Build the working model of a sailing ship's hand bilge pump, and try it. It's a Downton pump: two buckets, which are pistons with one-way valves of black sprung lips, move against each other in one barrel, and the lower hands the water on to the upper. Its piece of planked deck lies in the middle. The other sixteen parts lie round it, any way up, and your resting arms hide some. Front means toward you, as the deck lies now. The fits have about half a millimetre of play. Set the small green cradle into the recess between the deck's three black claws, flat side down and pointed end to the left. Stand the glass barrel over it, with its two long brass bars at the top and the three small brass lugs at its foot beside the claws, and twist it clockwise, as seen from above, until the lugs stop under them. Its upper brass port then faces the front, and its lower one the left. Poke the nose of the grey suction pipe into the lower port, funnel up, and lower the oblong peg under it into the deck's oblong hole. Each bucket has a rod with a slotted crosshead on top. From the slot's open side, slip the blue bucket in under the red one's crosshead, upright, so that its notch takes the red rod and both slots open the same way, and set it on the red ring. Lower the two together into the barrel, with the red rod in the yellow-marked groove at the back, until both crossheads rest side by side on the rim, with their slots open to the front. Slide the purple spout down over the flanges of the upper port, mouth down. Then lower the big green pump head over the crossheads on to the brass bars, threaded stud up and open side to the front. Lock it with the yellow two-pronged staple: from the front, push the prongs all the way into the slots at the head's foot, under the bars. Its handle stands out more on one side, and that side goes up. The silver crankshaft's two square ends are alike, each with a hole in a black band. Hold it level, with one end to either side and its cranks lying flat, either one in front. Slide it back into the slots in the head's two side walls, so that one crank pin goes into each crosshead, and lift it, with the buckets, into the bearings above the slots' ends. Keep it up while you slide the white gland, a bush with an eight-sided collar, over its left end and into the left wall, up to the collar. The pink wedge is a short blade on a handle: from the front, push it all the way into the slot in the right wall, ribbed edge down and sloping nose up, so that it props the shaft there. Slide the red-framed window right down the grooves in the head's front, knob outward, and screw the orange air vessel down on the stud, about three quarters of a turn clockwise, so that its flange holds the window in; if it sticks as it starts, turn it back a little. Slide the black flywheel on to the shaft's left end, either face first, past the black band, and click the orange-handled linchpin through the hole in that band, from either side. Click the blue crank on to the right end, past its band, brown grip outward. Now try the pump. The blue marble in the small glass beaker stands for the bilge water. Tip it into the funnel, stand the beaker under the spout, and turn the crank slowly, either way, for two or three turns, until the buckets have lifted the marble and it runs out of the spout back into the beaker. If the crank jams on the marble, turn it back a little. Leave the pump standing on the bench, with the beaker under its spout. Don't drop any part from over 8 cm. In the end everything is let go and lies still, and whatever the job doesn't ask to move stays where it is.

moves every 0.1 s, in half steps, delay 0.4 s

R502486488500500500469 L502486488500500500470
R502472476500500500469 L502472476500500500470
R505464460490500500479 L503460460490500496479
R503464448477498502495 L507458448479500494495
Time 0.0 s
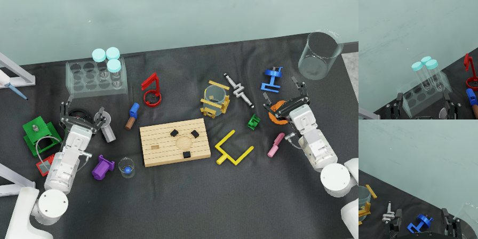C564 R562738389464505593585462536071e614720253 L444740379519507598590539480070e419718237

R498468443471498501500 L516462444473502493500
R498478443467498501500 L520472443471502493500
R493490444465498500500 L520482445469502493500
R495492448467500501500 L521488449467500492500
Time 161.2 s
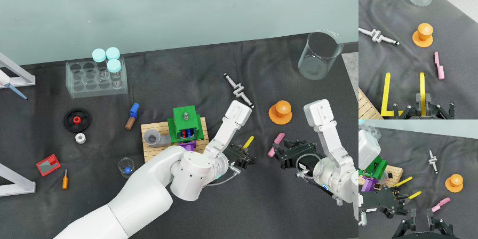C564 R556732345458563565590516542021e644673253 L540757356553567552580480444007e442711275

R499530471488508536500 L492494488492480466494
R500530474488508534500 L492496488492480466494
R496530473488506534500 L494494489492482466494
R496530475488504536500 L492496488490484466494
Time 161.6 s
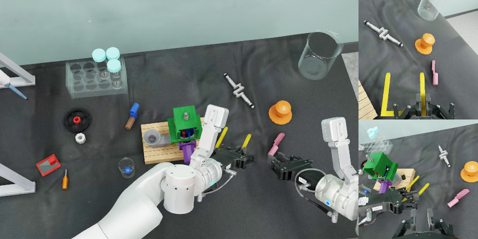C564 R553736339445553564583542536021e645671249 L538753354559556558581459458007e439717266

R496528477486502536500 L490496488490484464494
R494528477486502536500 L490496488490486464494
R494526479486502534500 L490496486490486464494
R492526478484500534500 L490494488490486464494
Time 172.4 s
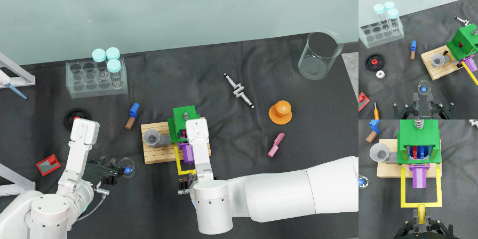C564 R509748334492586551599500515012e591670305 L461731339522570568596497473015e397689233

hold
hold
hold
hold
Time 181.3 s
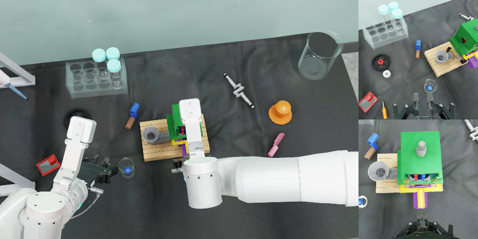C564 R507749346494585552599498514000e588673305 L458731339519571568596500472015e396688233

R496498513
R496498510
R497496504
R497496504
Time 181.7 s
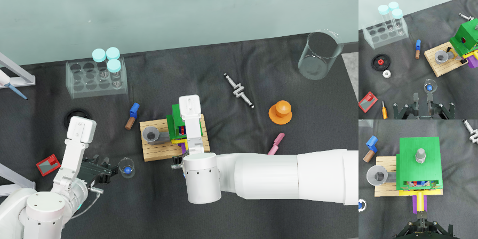C564 R507749349494585552599498514000e587673305 L458731339519571568596500472015e396688233

R497496504
R497496504
R498496502
R498496502
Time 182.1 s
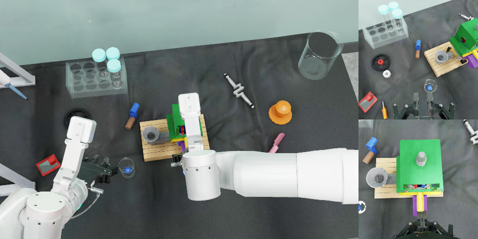C564 R506749349494586551599498514000e587672306 L458731339519571568596500472015e396688233

R498496502
R498496502
R498496502
hold
R500484488
R502472476
R510466465
R513466462498496500500
R536466480498490500500
R561470500496484497500
R555482509496490497500
R553494523498492498500
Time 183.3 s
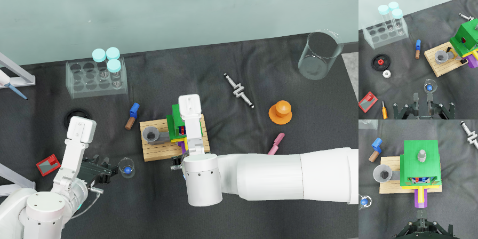C564 R506742344493585552599499515000e591670305 L458731339519571568596500472015e396688233

R555504532498488500500
R568508542498490498500
R568512544498492498500
R565514548498492498500
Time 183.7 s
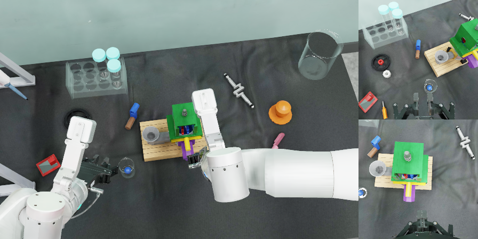C564 R515737345488586550597499525000e601666302 L458731339519571568596500472015e396688233

R565516548496492497500
R563520547498492498500
R561522549498492498500e528514480
R559524545496492497500e523514484
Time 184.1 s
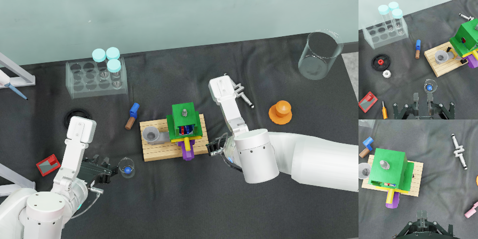C564 R526738354484586548594499534000e610664298 L458731339519571568596500472015e396688233

R555530544496492499500
R555534546498492498500
R557536544496494497500
R551540543496492497500
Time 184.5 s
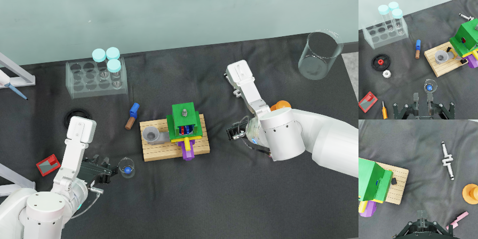C564 R536740365481586547591498541000e615665295 L458731339519571568596500472015e396688233

R548542549498492498500
R543544544496492499500
R532548536496492499500
R521548530496494497500
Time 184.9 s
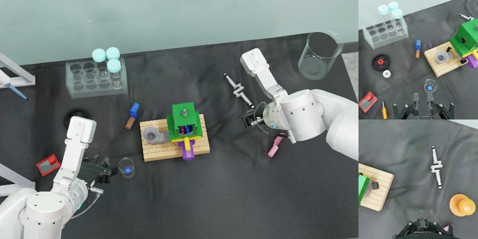C564 R545745375477586546588498548000e616666294 L458731339519571568596500472015e396688233

R513544520496494497500
R508536515
R509530510
R501528504498498500500
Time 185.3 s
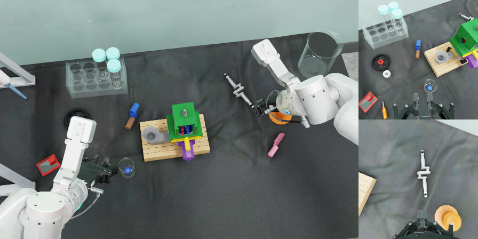C564 R552752384475586544585498553000e613667296 L458731339519571568596500472015e396688233

R500526502
R500526500
R498526498
R498526498
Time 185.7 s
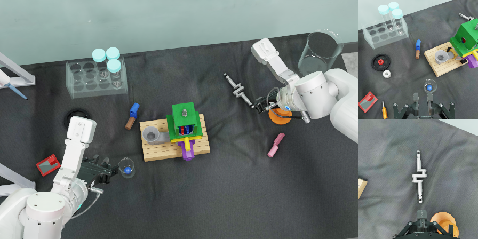C564 R552755388474586543583498555000e610669298 L458731339519571568596500472015e396688233

R498526498
R498522498
R499516494
R501512492
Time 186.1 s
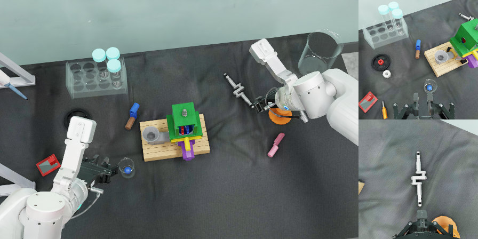C564 R552758390473586543583498555000e608670299 L458731339519571568596500472015e396688233

R501512492
R503512492
R503512492
R501508494
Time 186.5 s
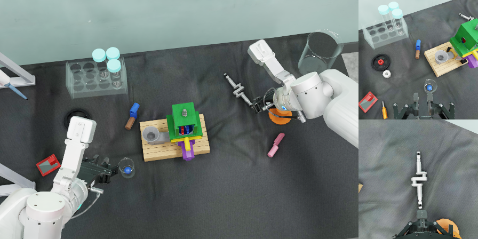C564 R551759390473586543583498555000e606671299 L458731339519571568596500472015e396688233

R500504498
hold
hold
hold
hold
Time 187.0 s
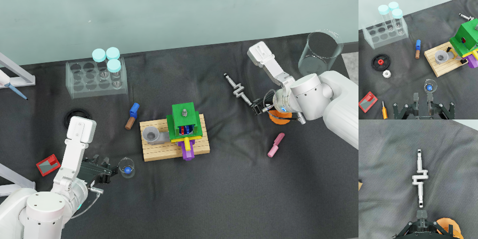C564 R551761389474587542583498556000e606671299 L458731339519571568596500472015e396688233

R495512505500498500517
R492524511500498500517
R495520507500500498514
R495518507
R494516509
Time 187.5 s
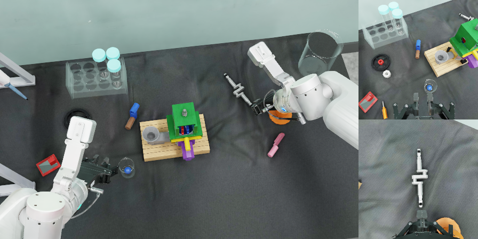C564 R551761390473587542583498556002e606672300 L458731339519571568596500472015e396688233

R495516507
R497510504
R497510506
R495512505
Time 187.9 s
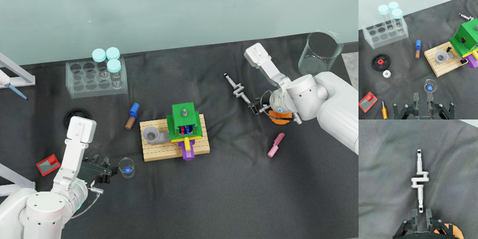C564 R550765391474587542583498556016e602674301 L458731339519571568596500472015e396688233

R495514505
R495512505
R497506504
R500502502
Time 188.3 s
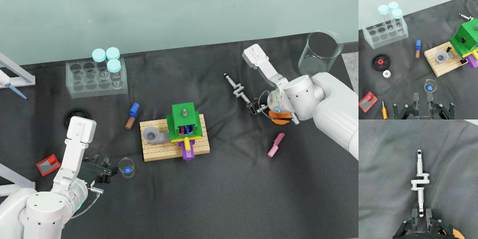C564 R549768392474587542583498556016e600675301 L458731339519571568596500472015e396688233

hold
hold
hold
R500500502500498500484
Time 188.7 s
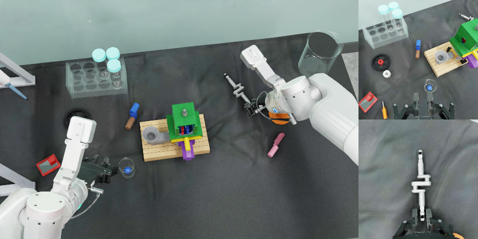C564 R549769393474587542583498556016e598676302 L458731339519571568596500472015e396688233

R500500500500498500484
R500500500500500500491
R500500500500500500493
R500500500500500500493
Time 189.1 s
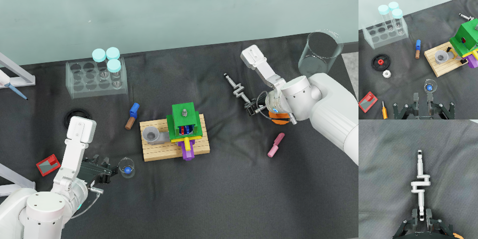C564 R549769393474587542583498556009e598676302 L458731339519571568596500472015e396688233

R500500500500500500493
hold
hold
R500486500
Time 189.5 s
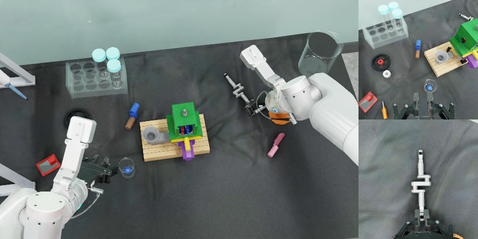C564 R549769393474587542583498556007e598676302 L458731339519571568596500472015e396688233

R500474500
R501464504
R501462506
R501476504
R501488504
R501496504
R501496504
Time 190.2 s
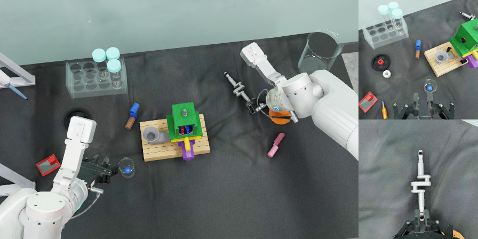C564 R549765393474587541583498556007e600674302 L458731339519571568596500472015e396688233

R500496502
R498496502
R500496502
hold
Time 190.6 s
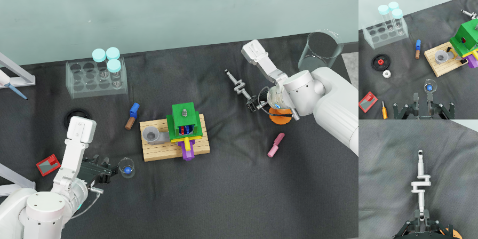C564 R549764393474587542583498556007e600673302 L458731339519571568596500472015e396688233

hold
hold
hold
R499476494500496500493
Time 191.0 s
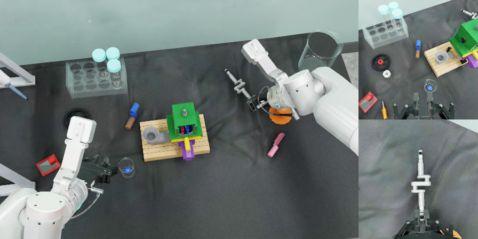C564 R549763393474587542583498556007e601672302 L458731339519571568596500472015e396688233

R498452489498490500493
R497428469501480504493
R497418449505474509493
R495428432508470515493
R492438430511470520493
R492456428512472522493
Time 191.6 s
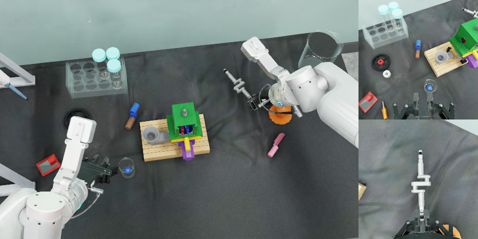C564 R548756390470587539578499563007e606668299 L458731339519571568596500472015e396688233

R491464432512474522493e566506444
R497482457506484513493e539510464
R493486456508484514493
R483482442513476518493
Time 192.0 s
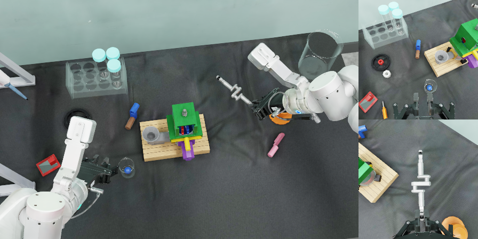C564 R545743376450579537562503578007e619663292 L458731339519571568596500472015e396688233

R480484428513472516493
R480490428512472512493
R484494449507482507493
R482500452505482497493
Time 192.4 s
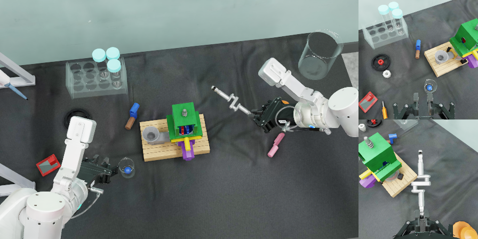C564 R542737366436569534549503587007e628663284 L458731339519571568596500472015e396688233

R469500442508474491493
R472494453505478493493
R472498463502480486493
R468504462500476476493
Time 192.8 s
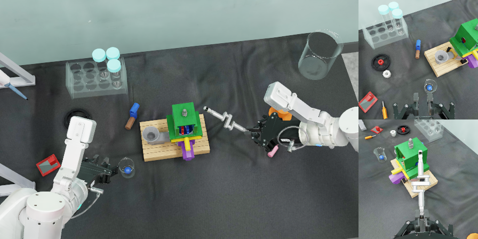C564 R539736355429564528535498594007e632663279 L458731339519571568596500472015e396688233

R455506464496474473493
R456508474497474471493e453488551
R455514490495474471493e435490560
R449518499492472474493
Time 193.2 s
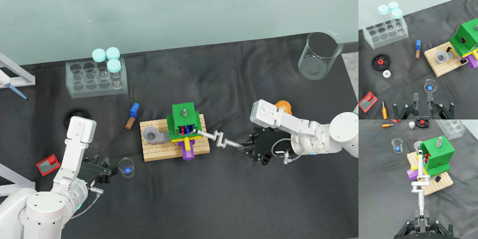C564 R534737346433572517519494598007e629661282 L458731339519571568596500472015e396688233

R456520521495474483493
R466516535499480492493
R476514536501486494493
R480516523499488496493
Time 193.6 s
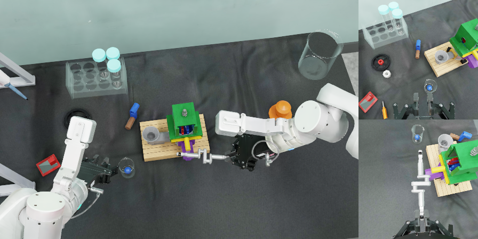C564 R526740342447585502499497600007e619659291 L458731339519571568596500472015e396688233

R488510512498492498493
R494508511
R496506513
R496506513
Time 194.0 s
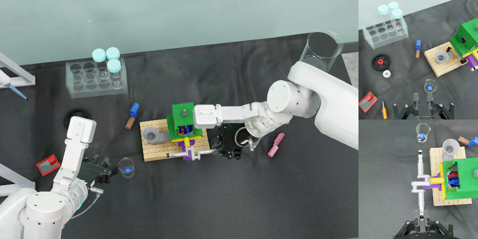C564 R520742349451587496487498599007e608658299 L458731339519571568596500472015e396688233

R496506511
R496506511500498500493
R496506511
R496506510
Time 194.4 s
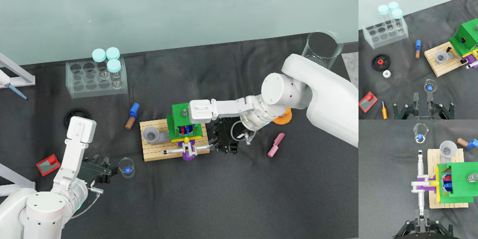C564 R519742352451587495486498599007e604659301 L458731339519571568596500472015e396688233

R497506504
R498506500
R498504498
R499504496
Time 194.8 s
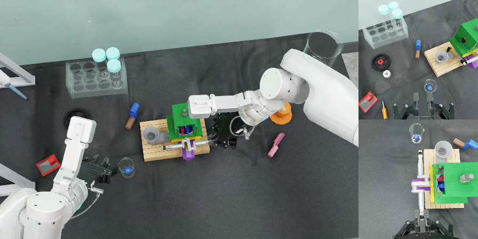C564 R519742354451587495486498599007e602659302 L458731339519571568596500472015e396688233

R499504496
R499504496
R500504498
hold
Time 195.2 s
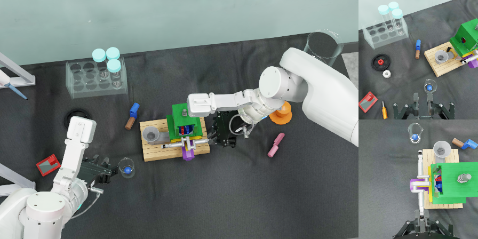C564 R519743355451587495486498599007e601659302 L458731339519571568596500472015e396688233

hold
hold
hold
R499502504
R499504508
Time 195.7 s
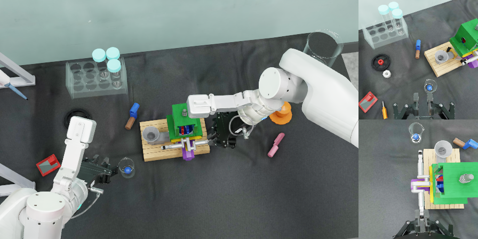C564 R519743354451587494485498599007e601660302 L458731339519571568596500472015e396688233

R498504512
R498502514
R498500514
R498500514
R498500512
R500500512
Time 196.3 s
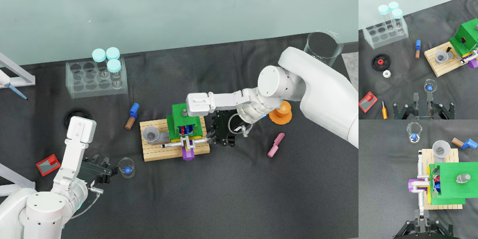C564 R518744356451587494485498599007e599660303 L458731339519571568596500472015e396688233

R499500506
R499500506
R499500506
R499500508
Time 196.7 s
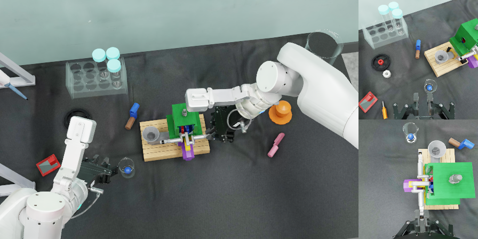C564 R518744358451587494485498599007e598661304 L458731339519571568596500472015e396688233

R499500508
R499500506
hold
hold
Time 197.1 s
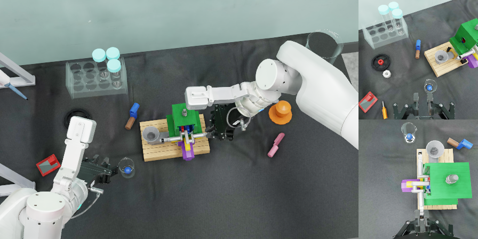C564 R518744360451587494485498599007e597661304 L458731339519571568596500472015e396688233

hold
hold
R499500506
R498500510498500498493
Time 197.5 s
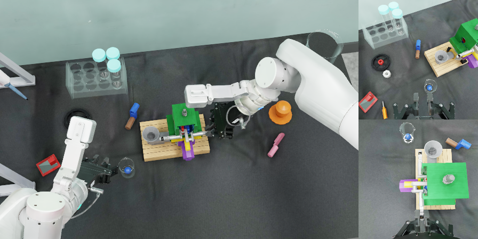C564 R517744360451587494485498599007e595661304 L458731339519571568596500472015e396688233

R498500514
R498500514
R499500508
R499500506
R499500506
R499500508
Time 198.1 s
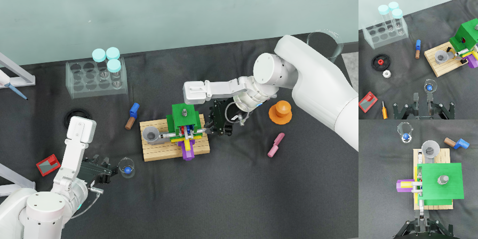C564 R517744363452587494485499599007e593661305 L458731339519571568596500472015e396688233

R499500506
R499500506
R499500506
R499500506
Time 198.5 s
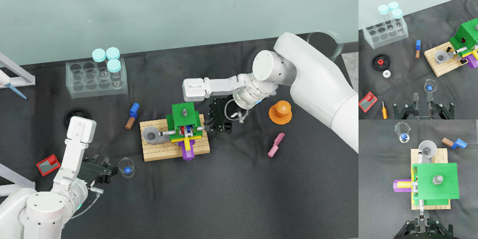C564 R517743364452587494485499599007e592662305 L458731339519571568596500472015e396688233

R499500506
hold
hold
hold
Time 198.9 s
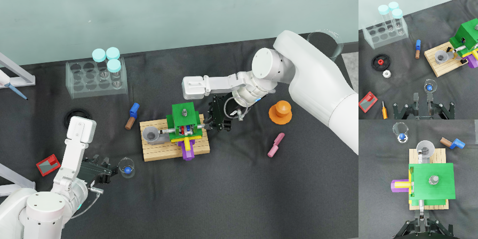C564 R517743365452587494485499599007e590662306 L458731339519571568596500472015e396688233

hold
R499500504
R499500508
R498500512
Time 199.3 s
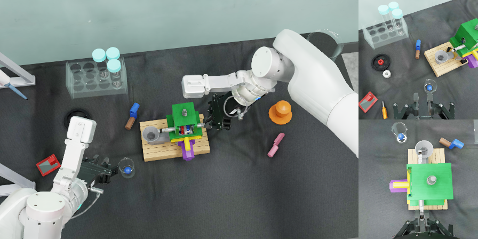C564 R517743366452587494485499599007e589662306 L458731339519571568596500472015e396688233

R498500512
R498500510
R499500508
R499500506
hold
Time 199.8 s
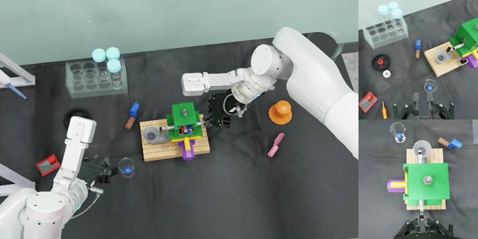C564 R516743367452587494485499599007e588663306 L458731339519571568596500472015e396688233

hold
hold
hold
L494508511498510512523
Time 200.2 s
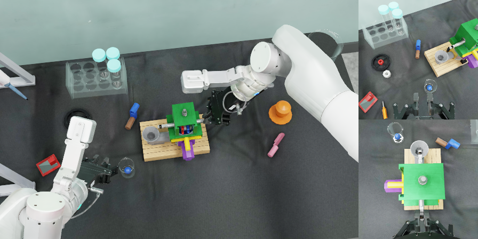C564 R516743368452587494485499599007e586663306 L458731339519571568596500472015e396688233

L486518524496518526523
L485518530495520530515
L489514529495522530500
L489512527493524529500e502474549
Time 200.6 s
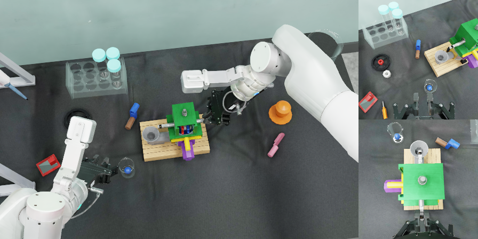C564 R516743369452587494485499599007e586663306 L457732340519572567595504469022e397688235

L487510526493524529500e499464551
L481506527493524529500
L486506524493524529500
L488508522491524529500
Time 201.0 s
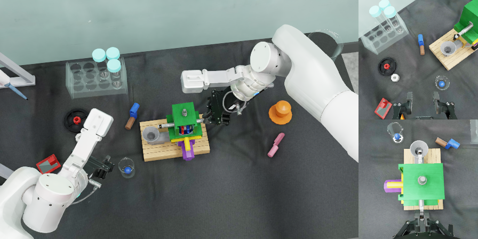C564 R516743369452587494485499599007e586663306 L455736345514578561586521454037e398688243

L490508523491526527500
L488506524491526527500e508442548
L488506522491526527500e510440546
L486502524491528527500
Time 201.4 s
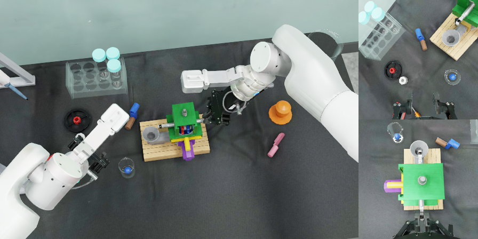C564 R516743369452587494485499599007e586663306 L452738349507584554570535438037e399681252

L488504522489528527500
L486506522487526526500
L488506522488528524500
L486506522488528522500
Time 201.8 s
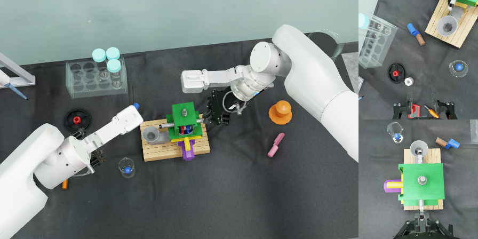C564 R516743369452587494485499599007e586663306 L450740353501588547549541423037e402672261

L486508520488528522500
L486510520486528522500
L488510520486528522500
L486510520486528522500
